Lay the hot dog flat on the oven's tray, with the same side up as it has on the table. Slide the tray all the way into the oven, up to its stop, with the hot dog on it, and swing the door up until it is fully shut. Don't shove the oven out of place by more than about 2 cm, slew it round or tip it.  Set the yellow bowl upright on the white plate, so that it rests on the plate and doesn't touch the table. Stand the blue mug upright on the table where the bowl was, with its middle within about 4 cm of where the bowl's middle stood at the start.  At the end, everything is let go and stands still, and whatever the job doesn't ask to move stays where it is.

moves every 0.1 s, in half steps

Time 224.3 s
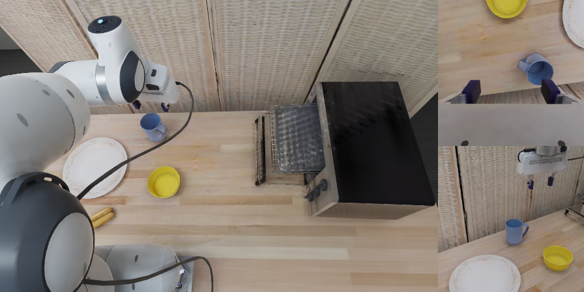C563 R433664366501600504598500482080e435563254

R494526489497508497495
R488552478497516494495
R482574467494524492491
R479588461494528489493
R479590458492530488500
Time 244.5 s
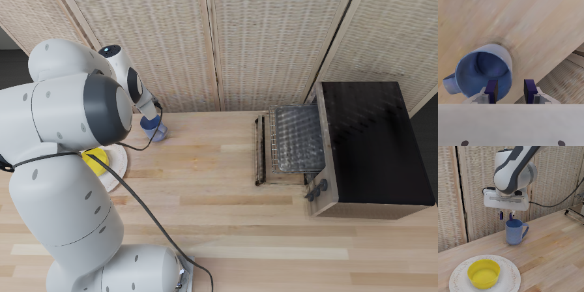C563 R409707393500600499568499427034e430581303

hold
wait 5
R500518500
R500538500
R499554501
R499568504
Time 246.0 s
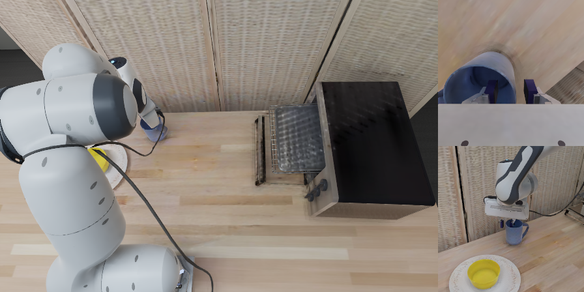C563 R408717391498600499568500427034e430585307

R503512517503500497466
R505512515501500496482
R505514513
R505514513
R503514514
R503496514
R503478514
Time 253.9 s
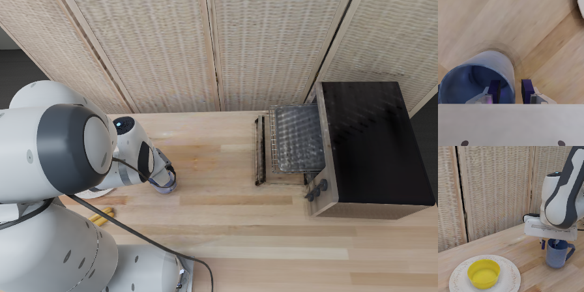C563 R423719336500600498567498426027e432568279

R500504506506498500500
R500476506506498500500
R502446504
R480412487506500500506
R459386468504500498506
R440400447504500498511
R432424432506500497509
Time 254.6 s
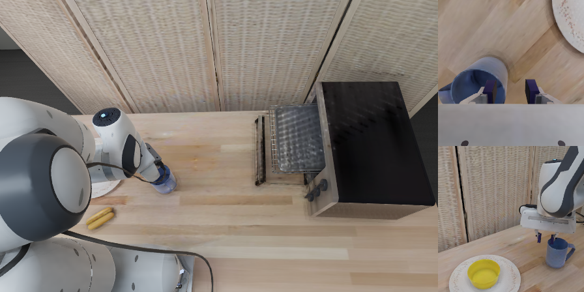C563 R415707335499600497567499425039e430564265

R430450422506504497500
R457472438506504497500
R458482442506504497509
R454486444506506497509
R441488437504508498500
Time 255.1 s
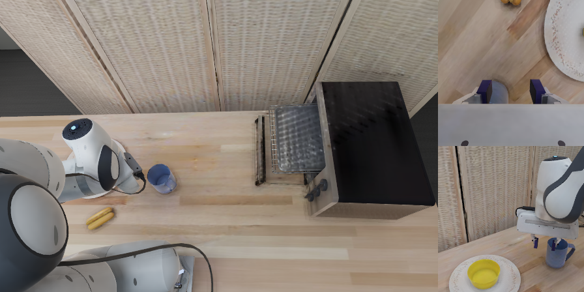C563 R403702324499600498566499424050e429563250

R456490451506506497500
R454490449506506497509
R453490448506506497509
R443490441504506498500
R456490454504506498500
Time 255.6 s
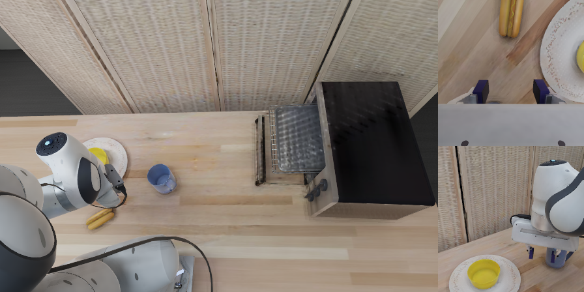C563 R393702315499600498564499423058e429563245

R456494454506506497509
R453500451506506497509
R443504444506506497505
R457504458504506498500
R460520463504506498507
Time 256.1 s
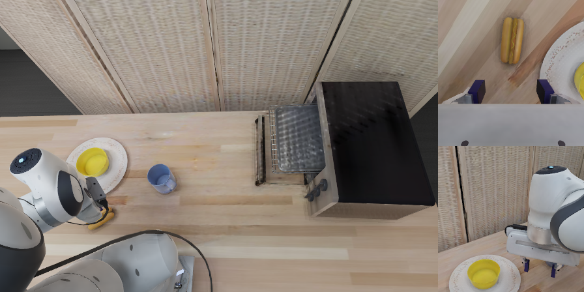C563 R381702305500600498562499422070e428564242

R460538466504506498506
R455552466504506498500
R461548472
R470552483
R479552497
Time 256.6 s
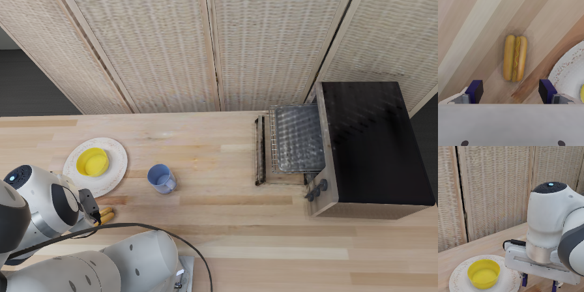C563 R375709299501600499560499420074e423564249

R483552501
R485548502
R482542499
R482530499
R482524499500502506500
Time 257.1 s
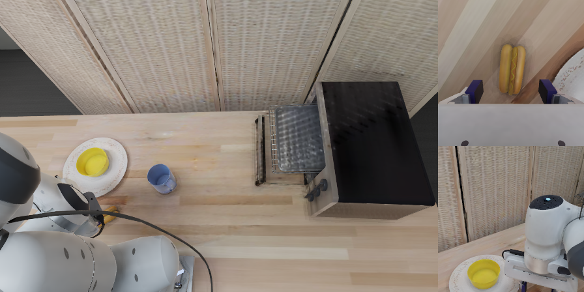C563 R375715298503600500560498420074e419565261

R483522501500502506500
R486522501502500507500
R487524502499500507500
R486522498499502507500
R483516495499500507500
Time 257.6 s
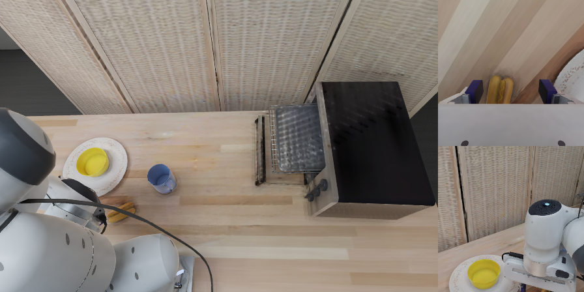C563 R375719299503600500559498419074e418566270

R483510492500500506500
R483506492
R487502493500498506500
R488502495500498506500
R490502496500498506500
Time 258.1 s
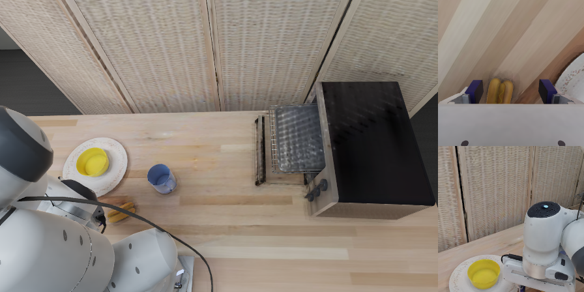C563 R374720299503600500559498419074e417567271

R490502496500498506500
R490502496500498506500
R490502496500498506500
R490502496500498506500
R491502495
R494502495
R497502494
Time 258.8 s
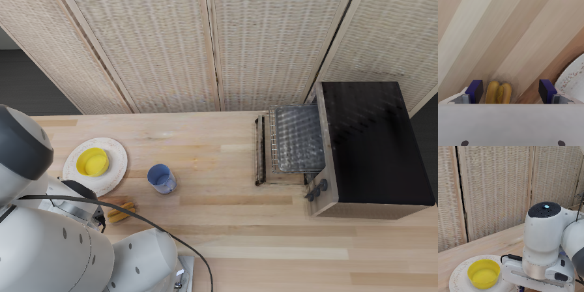C563 R373720299501600500559499419074e417567272

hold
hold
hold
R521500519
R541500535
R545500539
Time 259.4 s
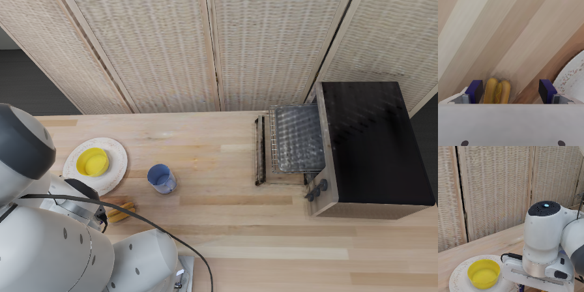C563 R375720301501600500559499420074e417567273

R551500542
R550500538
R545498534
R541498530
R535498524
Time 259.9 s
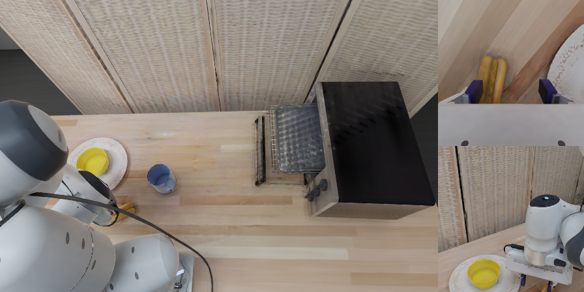C563 R382720308500600499560499420074e420567275

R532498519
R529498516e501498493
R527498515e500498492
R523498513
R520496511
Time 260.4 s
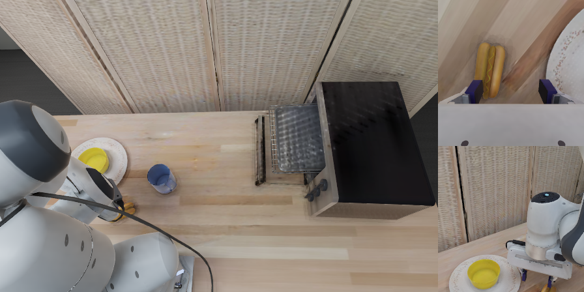C563 R386720311500600499560499420074e420567275

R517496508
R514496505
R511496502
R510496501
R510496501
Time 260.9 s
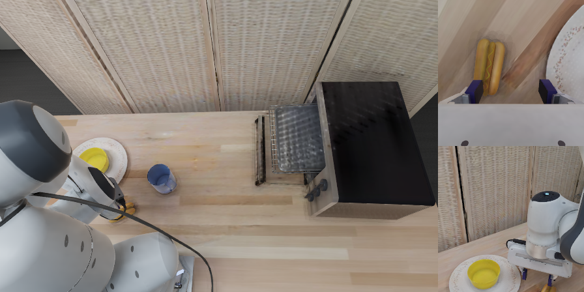C563 R387720312500600499560499420074e421567275

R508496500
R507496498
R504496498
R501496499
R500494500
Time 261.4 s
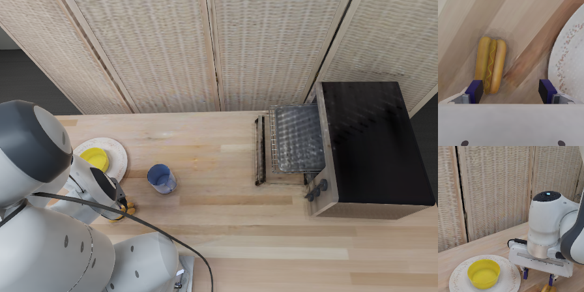C563 R388721312500600499559499420074e421567275

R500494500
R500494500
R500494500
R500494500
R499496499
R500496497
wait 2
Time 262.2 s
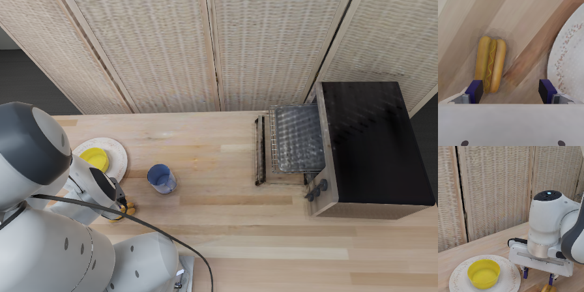C563 R388720312500600500560500420074e421567274

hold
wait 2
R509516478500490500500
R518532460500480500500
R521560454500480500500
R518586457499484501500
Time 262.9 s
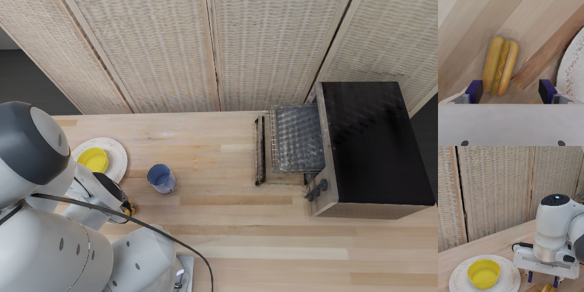C563 R390722308500600501566501425074e420568275

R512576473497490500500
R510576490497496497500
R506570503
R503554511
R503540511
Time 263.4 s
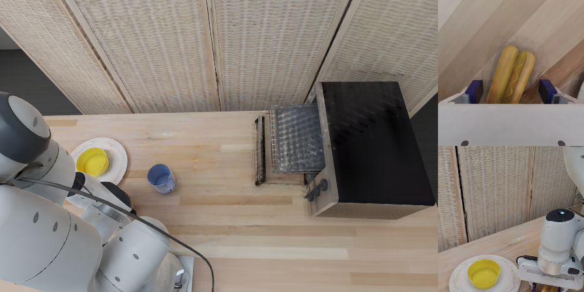C563 R391732304499600501569501428074e406575284

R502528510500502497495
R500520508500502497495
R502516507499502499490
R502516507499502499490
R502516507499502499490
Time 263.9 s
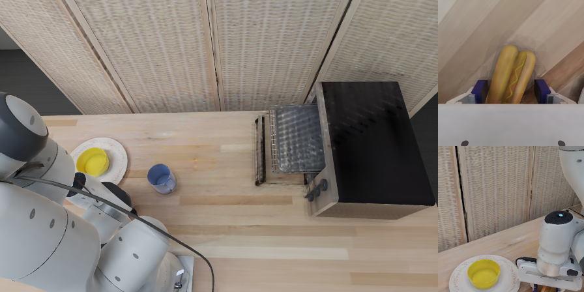C563 R391733304499600501569501428059e404577286

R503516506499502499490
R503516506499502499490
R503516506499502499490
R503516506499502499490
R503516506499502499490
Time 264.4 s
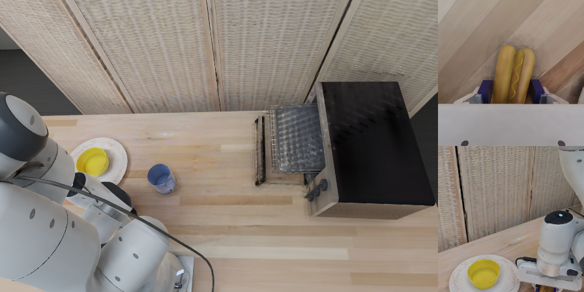C563 R391733304499600501569501428048e404577286

R503516506499502499495
R503516506499500499495
R503496506499500499495
R503478506499500499505
R503450506
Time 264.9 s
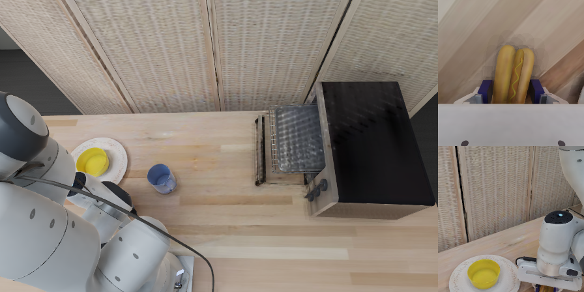C563 R391733304499600501569501427048e404577286

R503422506
R499408504
R509412503
R514412508504500487500
R524432503497498489500
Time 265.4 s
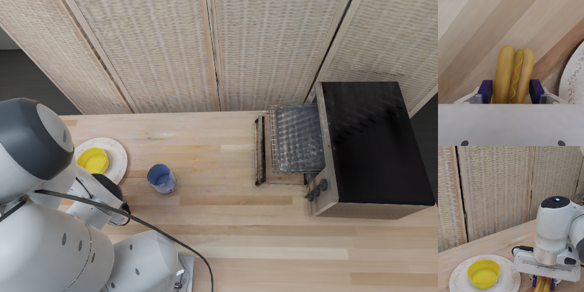C563 R389722306500600499567500426048e420568276

R518450498495496493500e531470398
R511464491496496496500e524480427
R505476486496494499500
R507484487
R510488490
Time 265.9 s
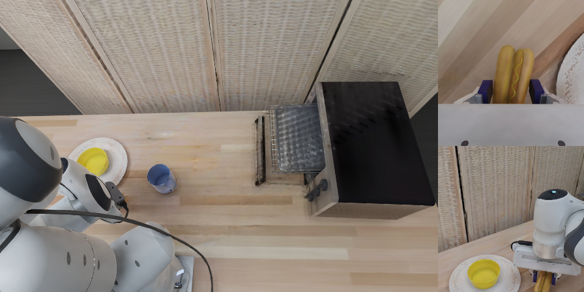C563 R389718307502600498568497427048e422565267

R511490494
R511490494
R510490495
R508490494
R508490494
R508490494
R508490494
R508490494
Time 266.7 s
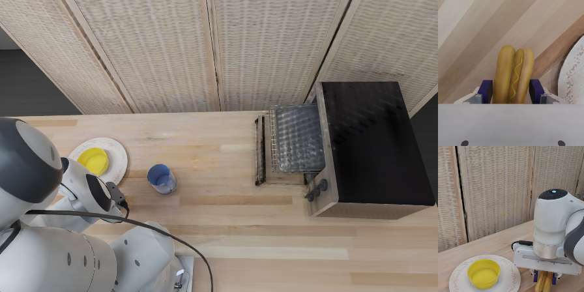C563 R390718306503600497568496427048e422565266

R507490495
R506492497
R503494497
R504500496
R504502496
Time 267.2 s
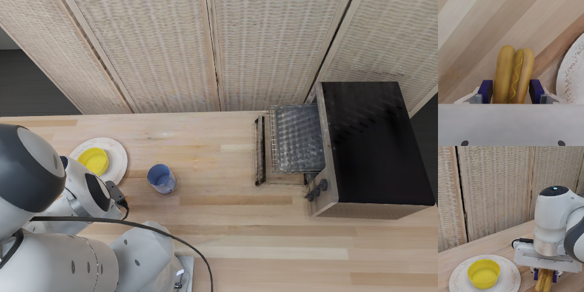C563 R390716306502600498569497428048e424564264

R505506494
R505506494
R503506494
R503506494
R503506494
R504506496
R504506496
R504506496
R503506497
R503506497
R512492517499490499500
R520478535499480499500
R532460565499466501500
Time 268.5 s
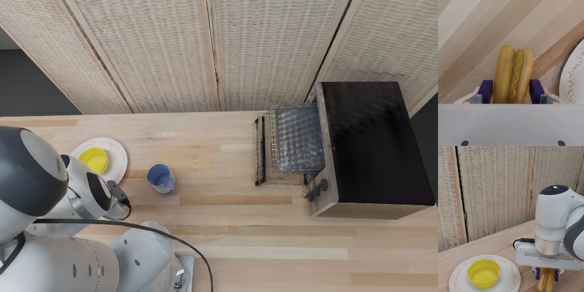C563 R392715307503600496573495432048e426564263

R539442591500456503500
R546438600501452501500
R552440597503452500500
R544454576503462500500
R549462570501462499500
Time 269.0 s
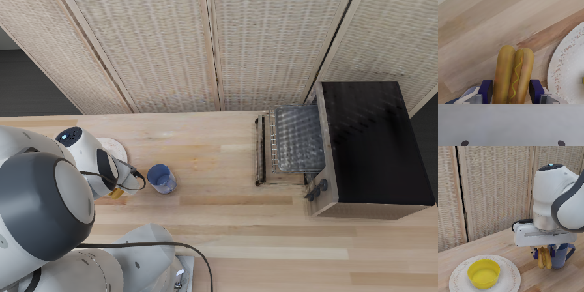C563 R400706320501600495589497454048e435563257

R555464570503458497500
R549470562501464496500
R559470566501462496500
R566472567501458496500
R560476561503464497500
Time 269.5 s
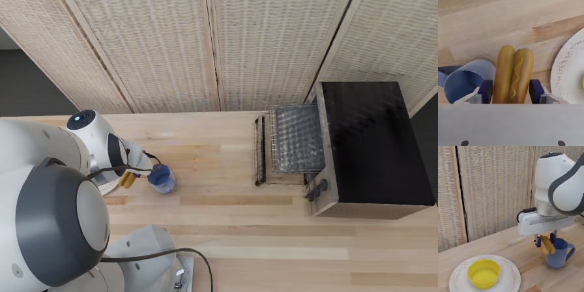C563 R408701328502600495597497475048e438563255

R570478560504464496500
R579478559503460494500
R571482552503466494500
R578482554503464494500
R587482553503460494500
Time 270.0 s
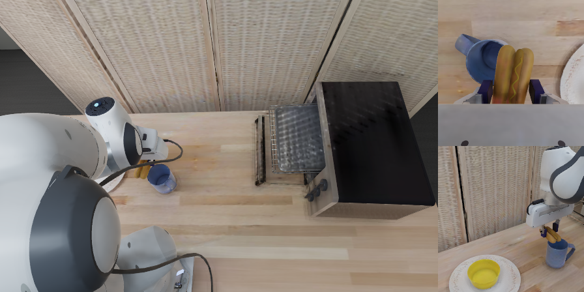C563 R421698335502600495600498500048e441563255

R580486549503464494500
R588488549503464494500
R595490547501462493500
R592492545501464493500
R599494543503464491500
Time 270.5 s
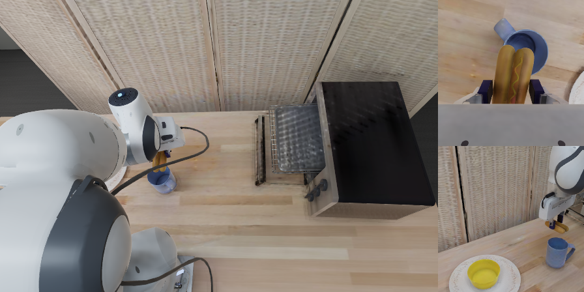C563 R435696339501600496597500523048e444563255

R604498544501462490500
R602502543501464490500
R608502543501464490500
R614504545500462489500
R609504544500464489500
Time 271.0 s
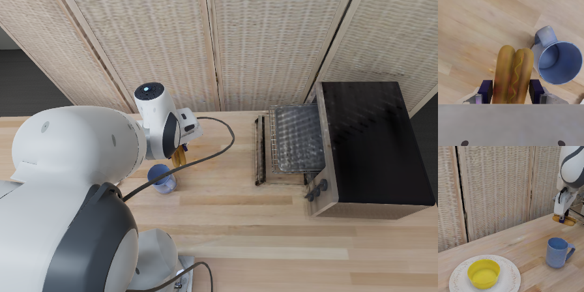C563 R450695342500600497589501545048e446564256

R612504544500462489500
R615504544500460489500
R609504544500464489500
R612504544500464489500
R615504547500464489500
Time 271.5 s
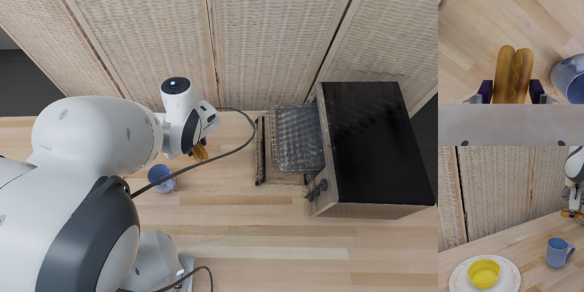C563 R466695346501600497576501565048e446564261

R608504545501466490500
R614506545501464490500
R618506546500462489500
R614506545501464487500
R618506546499464486500
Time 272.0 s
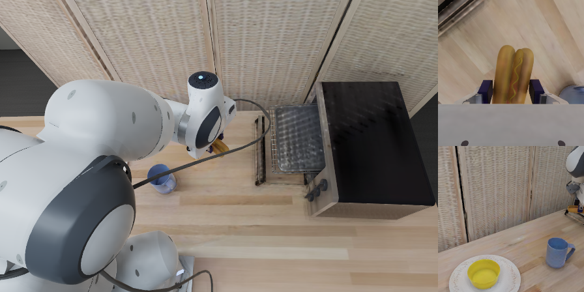C563 R480695349501600498560501580048e444565268

R621506546499462486500
R616506545498464487500
R621508543498464487500
R621508543497462489500
R611510542497464489500
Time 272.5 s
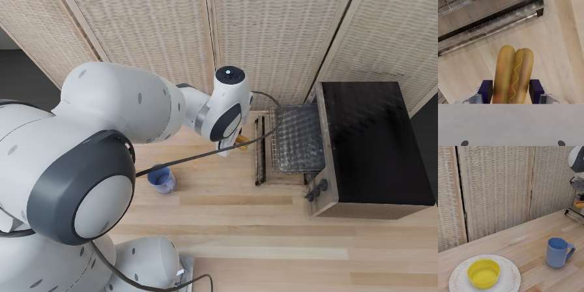C563 R499694353503600500538499592048e443568278

R612510541495464490500
R612512541495464490500
R613514540495464490500
R618516538494468492500
R620518535494472492500
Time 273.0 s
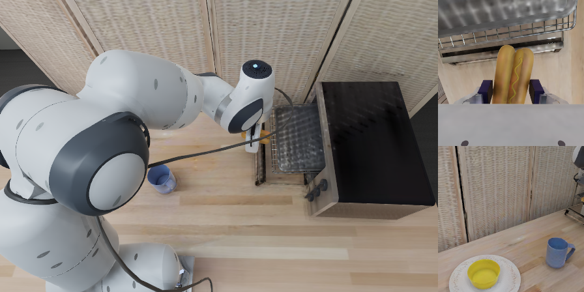C563 R516693356504600501517499599048e446572287

R622520534495474493500
R597522530495482493500
R597524525494488495500
R600526522494492495500
R610528520496494496500
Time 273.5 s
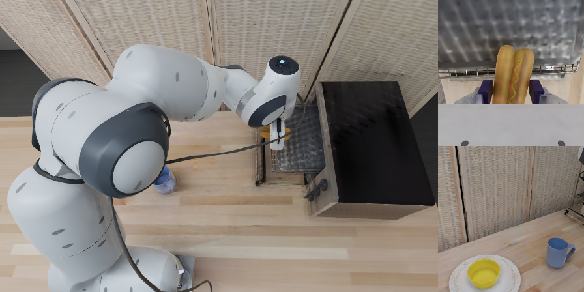C563 R531693357505600501507499600048e451576293

R594528519497496494500
R588538516497496494500
R579546518496498496500
R571550517
R567550516
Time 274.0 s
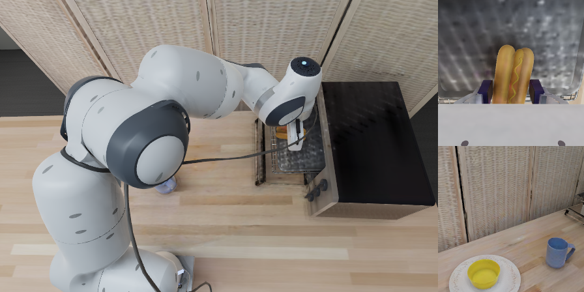C563 R544695357505600501506499600048e457581298

R556544516
R545546517
R536546517
R530548514
R529548513
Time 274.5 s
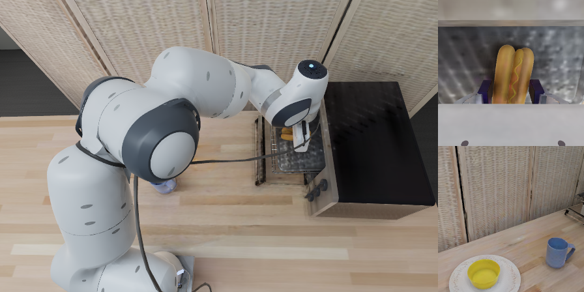C563 R548699357505600500506500600047e460585301

R529548513
R529548513
R530546514
R529542513
R526538513
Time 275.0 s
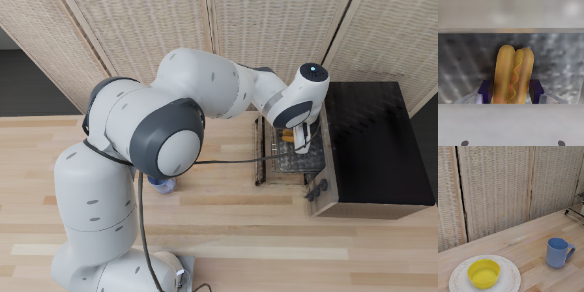C563 R549701357505600499506500600047e461586302

R523534513
R523532513
R523530513
R523530513
R522530512
R522532512
R520530511
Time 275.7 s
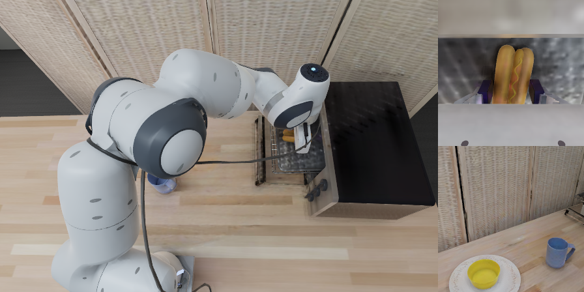C563 R550703358505600499506501600047e462587303

R519526509
R517522508
R516522509
R513520507
R510520504
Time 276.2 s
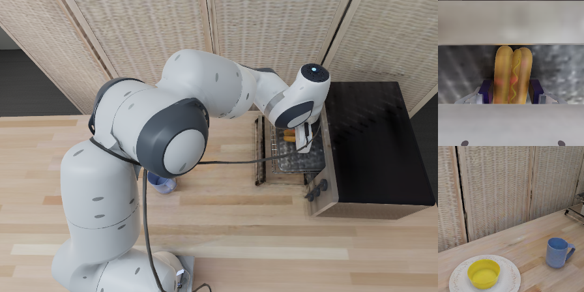C563 R551703359505600499506500600046e462588304

R510520504
R510520504
R510520504
R509520503
R509520503
R509520503
R507520501500500497505
R507520501498500496520
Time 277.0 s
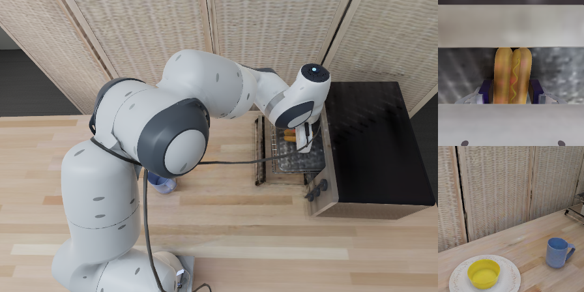C563 R551703359506600500506500600050e463588304

R507520501497500497521
R504518501499500499511
R506512503
R506506503
R506504503
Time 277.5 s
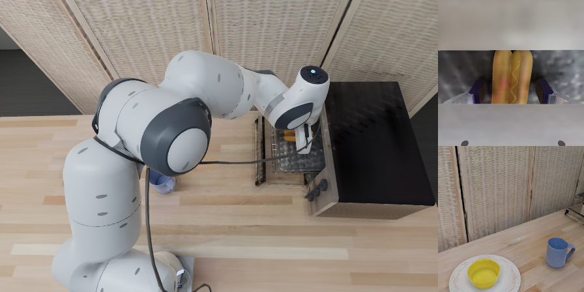C563 R551705359506600499506501600066e463589304

R500472503
R496440504
R466434504500500489500
R436434498496500480500
R408446494495500473500
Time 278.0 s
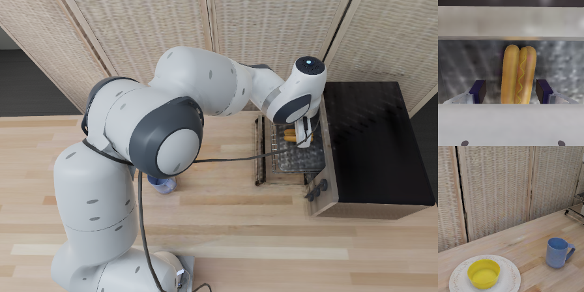C563 R550697362512599500505500600066e459586302

R389468490496502469500
R382484486496502466500
R383492482497502465500
R414494478499502475500
R419506479502502474500
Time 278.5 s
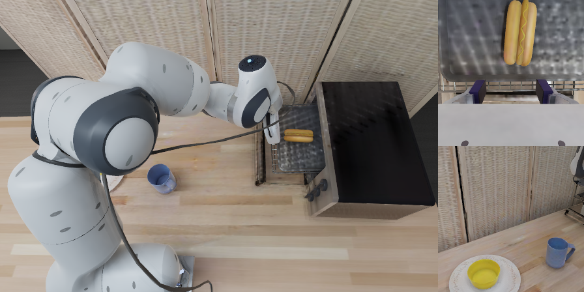C563 R532696363532595496504502600066e444579300

R423514480503502470500
R420518483503502467500
R433540487500502470500
R456554492500502473500
R481558491500502476500
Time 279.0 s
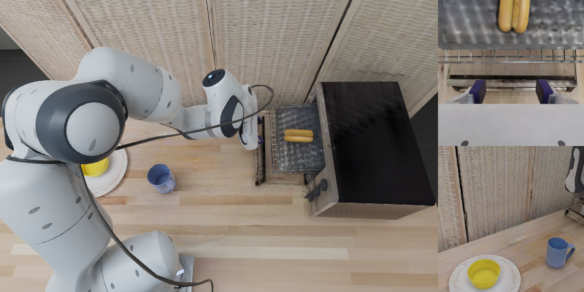C563 R519702362547588497505501600066e432581302

R498552490499502477500
R504538493501500482500
R506528497501500484500
R504520498501500487500
R504516498501500490500
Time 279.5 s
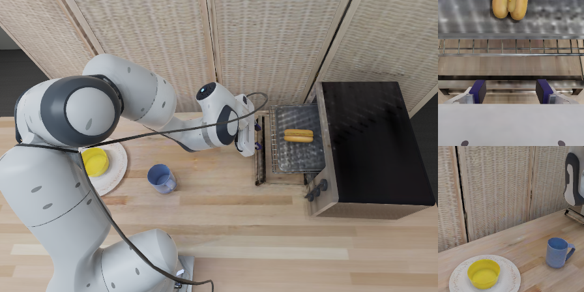C563 R519710361553585495506502600066e426588310

R503512500503500491500
R501512501503500491500
R500514503503500491500
R499512504501500493500
R497508506
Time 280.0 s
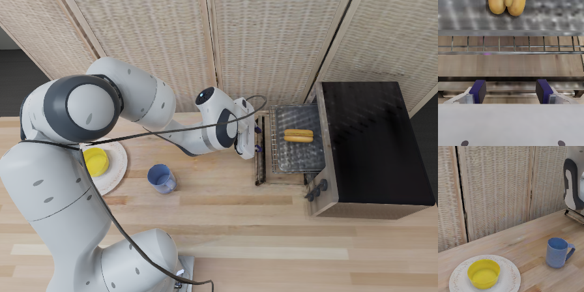C563 R519713360556583495506502600066e425592313

R497502506
R497498509
R497498509
R497496509
R497496506
R497498506
R497498506
R497498506
R497496506
R496496507
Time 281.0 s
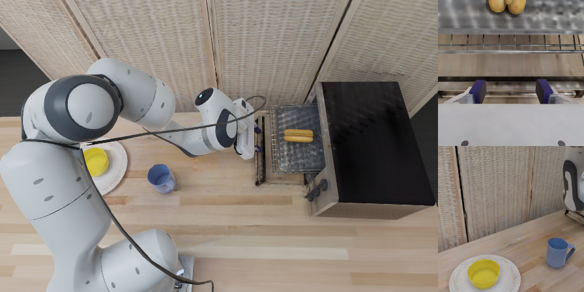C563 R519714360557582495506502600066e424593314

R497496506
R499496504
R499496504
R499496504
R500496503
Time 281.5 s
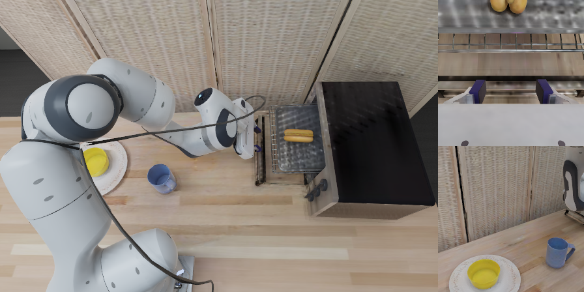C563 R519714361557582495506501600066e424593314

hold
hold
hold
hold
hold
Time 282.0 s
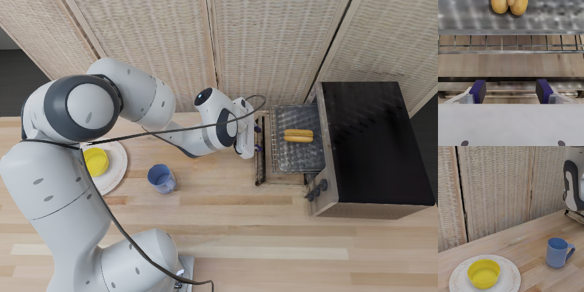C563 R519713361558582496506501600066e425593314

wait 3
R520500499
R541498500501498501500
R565498500
R582498503
R593500502
R596500505
